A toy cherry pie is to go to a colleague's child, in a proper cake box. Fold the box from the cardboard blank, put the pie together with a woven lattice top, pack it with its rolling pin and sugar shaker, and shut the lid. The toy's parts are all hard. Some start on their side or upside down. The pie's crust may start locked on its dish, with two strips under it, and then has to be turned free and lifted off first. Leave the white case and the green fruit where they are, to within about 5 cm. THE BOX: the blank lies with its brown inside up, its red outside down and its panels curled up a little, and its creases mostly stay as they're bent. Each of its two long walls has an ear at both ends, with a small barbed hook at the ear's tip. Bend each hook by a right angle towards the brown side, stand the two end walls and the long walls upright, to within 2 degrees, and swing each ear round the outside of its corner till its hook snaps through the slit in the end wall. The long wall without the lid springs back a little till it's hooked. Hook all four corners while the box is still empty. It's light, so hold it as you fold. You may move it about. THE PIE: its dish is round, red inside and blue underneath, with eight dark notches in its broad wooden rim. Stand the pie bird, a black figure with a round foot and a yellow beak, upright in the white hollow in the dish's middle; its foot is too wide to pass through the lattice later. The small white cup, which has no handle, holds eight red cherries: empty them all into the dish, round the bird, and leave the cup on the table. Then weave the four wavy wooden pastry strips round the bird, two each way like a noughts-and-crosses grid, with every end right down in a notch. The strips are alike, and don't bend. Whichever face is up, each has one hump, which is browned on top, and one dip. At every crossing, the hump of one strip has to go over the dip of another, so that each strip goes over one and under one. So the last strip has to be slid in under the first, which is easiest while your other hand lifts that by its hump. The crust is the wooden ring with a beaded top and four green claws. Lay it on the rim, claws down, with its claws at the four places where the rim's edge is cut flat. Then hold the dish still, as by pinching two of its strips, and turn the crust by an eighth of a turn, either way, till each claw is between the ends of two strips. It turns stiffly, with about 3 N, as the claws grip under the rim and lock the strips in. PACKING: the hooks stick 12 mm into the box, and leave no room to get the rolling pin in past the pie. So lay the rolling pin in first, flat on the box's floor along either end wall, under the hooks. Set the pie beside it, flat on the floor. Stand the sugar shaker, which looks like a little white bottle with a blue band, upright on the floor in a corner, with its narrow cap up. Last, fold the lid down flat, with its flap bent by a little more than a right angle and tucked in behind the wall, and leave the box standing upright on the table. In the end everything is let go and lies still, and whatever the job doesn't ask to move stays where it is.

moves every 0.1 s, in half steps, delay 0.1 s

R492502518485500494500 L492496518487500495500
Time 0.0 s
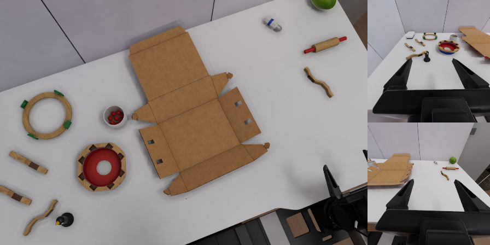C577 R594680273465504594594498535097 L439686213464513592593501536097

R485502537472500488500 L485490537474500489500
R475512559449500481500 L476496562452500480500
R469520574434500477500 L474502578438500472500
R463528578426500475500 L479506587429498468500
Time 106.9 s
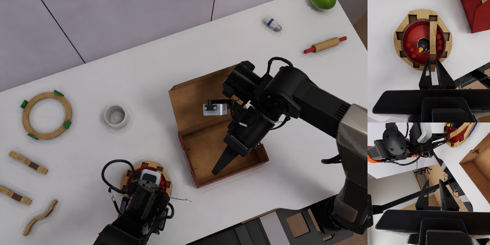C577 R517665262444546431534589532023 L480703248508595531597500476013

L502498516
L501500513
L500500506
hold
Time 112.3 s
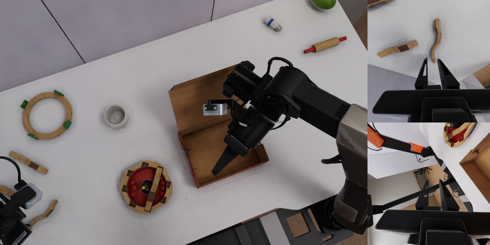C577 R517665262444546431534589532023 L404702234500600500577499436023

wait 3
L501516498
L504530495502498501500
L507542494
L506544496
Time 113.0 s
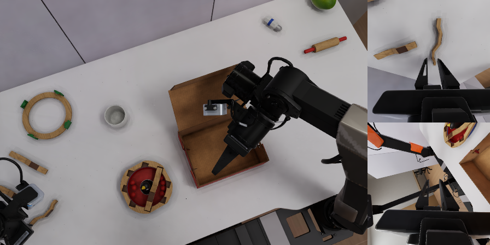C577 R517665262444546431534589532023 L404706234500600500577500436023

L505534498
L505524498
L504512500499500497477
L502506501500500500477
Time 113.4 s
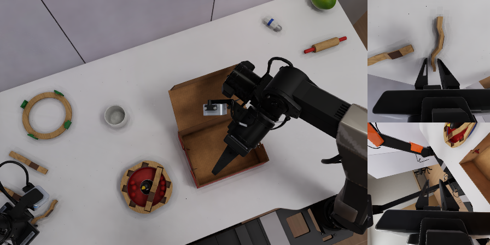C577 R517665262444546431534589532023 L404712234501600500577500437017

L503502499500500500490
L503502499500500500495
L503502499498500499495
L503502499498498499495
hold
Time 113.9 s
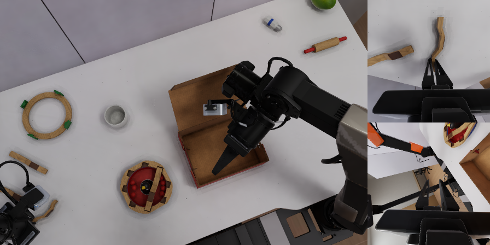C577 R517665262444546431534589532023 L404712234501600500578500437006

hold
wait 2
R496504494517490507500 L502482501
R490508487534480512500 L502462501502502501495
R482506482551470519500 L534452506507504494495
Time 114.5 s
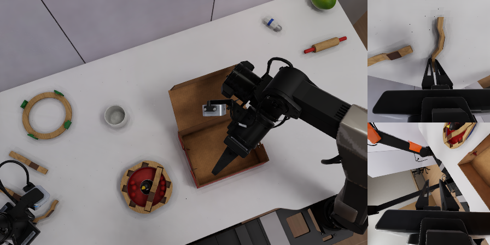C577 R517666261445550433530587540023 L405711233502600499578498437006

R476506479561462525500 L569450507512504488495
R474504480562460528500 L601452508512508481495
R474502478560462527500 L612456508513508479495
R474504478560462527500 L619458506510510476495
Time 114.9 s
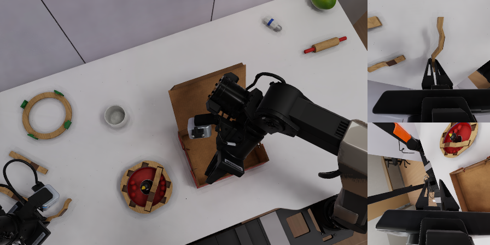C577 R513669258452568444503565576023 L420704235513599504575493435006

R478504476560460527500 L619460506508510475495
R478504476558460527500 L619460506506512474495
R480504476558462527500 L619460506504512476495
R478504476556462526500 L619462506500512474495
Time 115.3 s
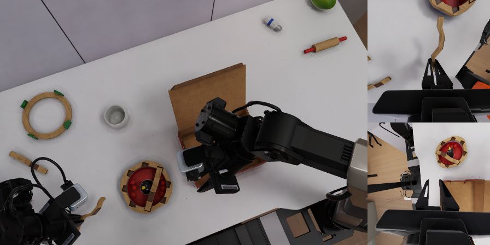C577 R507671255452580464470524592023 L443697237532594506570480431006

R480502476556464526500 L619464506498514473495
R479502478556466526500 L616466507496514474495
R480502476555466525500 L614468507493514475495
R480500474555466523500 L585476505492512482495
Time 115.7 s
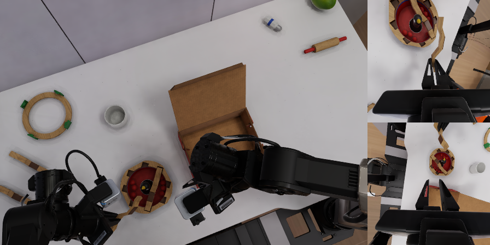C577 R502673252445582485447480582023 L466690238550586500560465428006

R480502476555468523500 L555484503494508489495
R480504476554472522505 L525492502498504495495
R480504476552474522505 L510496502
R480504474550476521500 L501496503
